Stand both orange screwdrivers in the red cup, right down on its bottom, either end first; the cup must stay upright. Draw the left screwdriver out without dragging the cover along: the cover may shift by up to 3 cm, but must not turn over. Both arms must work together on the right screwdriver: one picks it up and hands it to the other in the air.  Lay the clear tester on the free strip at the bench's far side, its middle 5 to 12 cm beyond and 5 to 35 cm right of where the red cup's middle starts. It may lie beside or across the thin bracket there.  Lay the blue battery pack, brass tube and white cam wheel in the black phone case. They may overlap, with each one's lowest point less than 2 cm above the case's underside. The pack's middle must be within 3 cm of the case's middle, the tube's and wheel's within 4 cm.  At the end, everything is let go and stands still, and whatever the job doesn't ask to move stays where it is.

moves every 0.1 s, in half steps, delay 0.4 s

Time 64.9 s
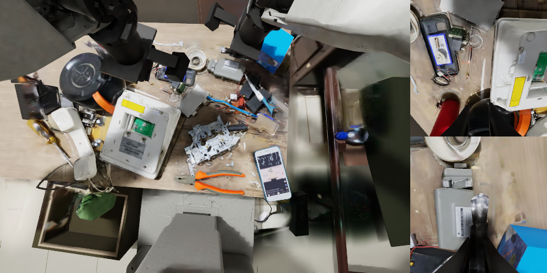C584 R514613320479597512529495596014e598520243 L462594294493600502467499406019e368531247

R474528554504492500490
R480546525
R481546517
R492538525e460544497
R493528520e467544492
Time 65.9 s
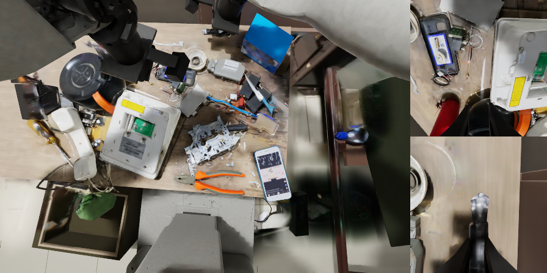C584 R504622339478597510512492599014e577532250 L462594294493600502467499406019e368531247

R498516502e489524491
R498522496
R498518494
R498508496
R498504500
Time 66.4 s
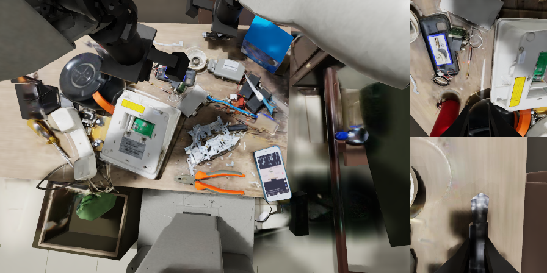C584 R504626340479597510512492599014e573535250 L462594294493600502467499406019e368531247

hold
hold
hold
hold
hold
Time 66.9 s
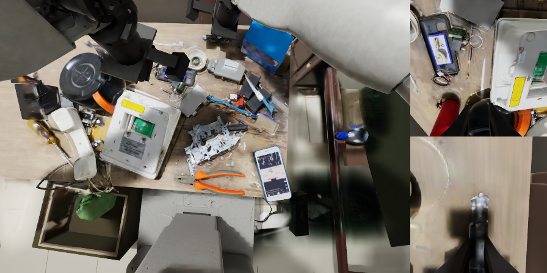C584 R504628340479597510512493599014e572537249 L462594294493600502467499406019e368531247

R500500498500498500517
R502500498500500500517
R502500500500500500515
hold
hold
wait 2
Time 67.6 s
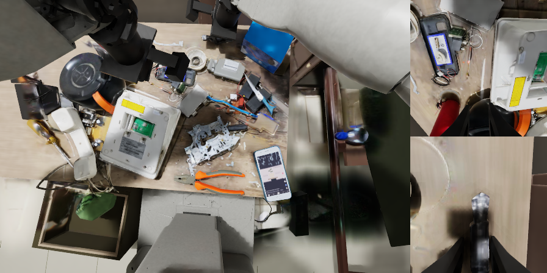C584 R503629340478597510512493599028e572537249 L462594294493600502467499406019e368531247

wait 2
R500488500
R500478500
R503446490
R511420487
R528408464
R534406446
R541418423
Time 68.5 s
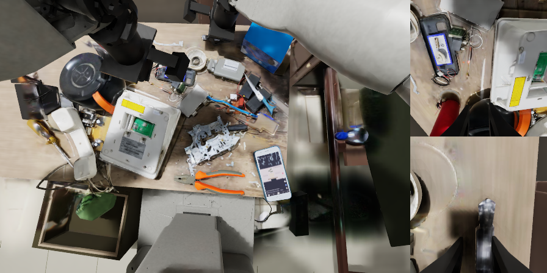C584 R501627338478597509510494599029e574536249 L462594294493600502467499406019e368531247

R543430417e593478448
R534448436e567486457
R523468452
R515486481
R501494492
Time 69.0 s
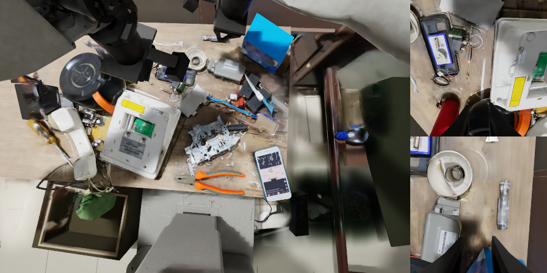C584 R506606326478597509511493599029e590528244 L462594294493600502467499406019e368531247

hold
hold
hold
hold
hold
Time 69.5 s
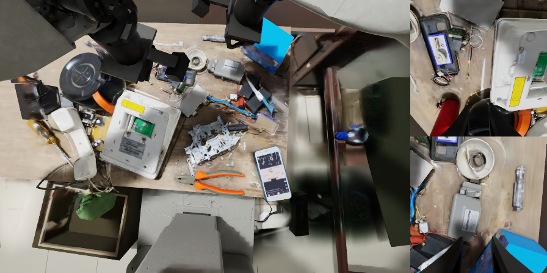C584 R511600318478597509511493599029e599526238 L462594294493600502467499406019e368531247

hold
hold
hold
hold
hold
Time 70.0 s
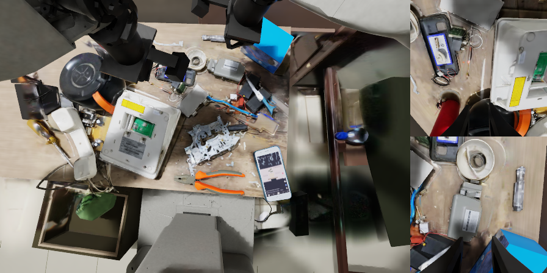C584 R510600318478597509511494599029e599526238 L462594294493600502467499406019e368531247

hold
hold
hold
hold
hold
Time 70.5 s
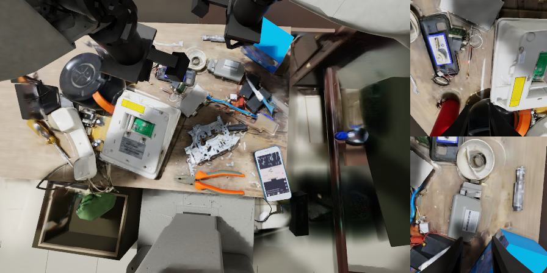C584 R510600318478597509511494599029e599526238 L462594294493600502467499406019e368531247

done
